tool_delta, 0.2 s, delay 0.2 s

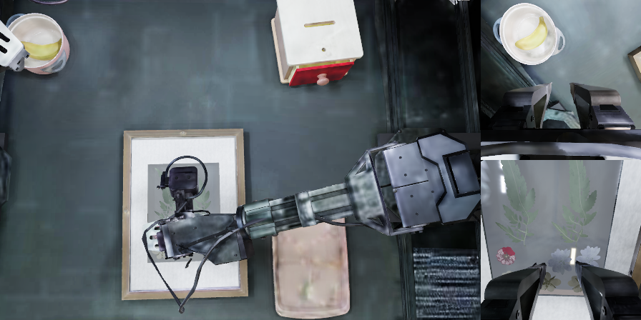R -61 769 -32, 0 100 0, 100 0 7, 33. L -361 644 263, 1 100 1, 82 0 -57, 24. Camera 810, 4 99 14, 100 -4 0

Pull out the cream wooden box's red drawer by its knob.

R500499498500500500506 L500500500500500500499
